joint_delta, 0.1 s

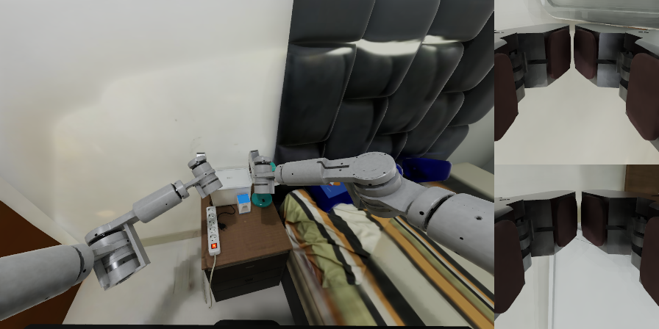R joints -16 107 142 36 51 -39 -10, 872 -28 181, 71 6 -70, -69 -16 -71, 18. L joints -130 -96 145 -73 12 85 29, 826 257 185, 68 19 -71, -72 -4 -70, 18. Torso joints 169. Base. Camera 58 1 850, 80 0 -60, 0 -100 0

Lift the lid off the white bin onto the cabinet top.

R520488498537498489518498 L499500501481499519503499 B500500500
